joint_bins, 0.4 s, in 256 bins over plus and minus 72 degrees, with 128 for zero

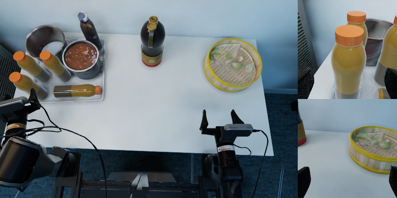R joints 0 0 2 -5 17 2, 181 -295 168, 97 -1 -25, 0 -100 6, 99. L joints 75 77 -11 70 -64 -31, 239 459 179, 94 25 -24, 26 -96 0, 87. Camera -8 -26 895, 32 -1 -95, 1 -100 1

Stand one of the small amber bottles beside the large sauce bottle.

128 128 128 128 128 128 255 117 142 128 114 130 143 221
